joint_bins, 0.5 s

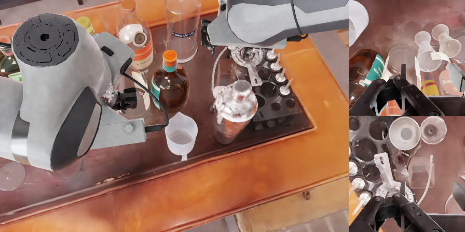R joints 3 17 19 -117 -9 131 49, 546 -257 145, -1 -2 -100, 37 93 -2, 67. L joints 91 -24 -133 -117 -19 145 -24, 474 47 160, 22 -5 -97, 16 99 -2, 62. Camera 153 -3 761, 40 -12 -91, -29 -96 0

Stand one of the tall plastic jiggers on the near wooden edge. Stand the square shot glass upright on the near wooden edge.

129 132 127 127 125 133 130 197 131 125 126 129 124 128 132 182
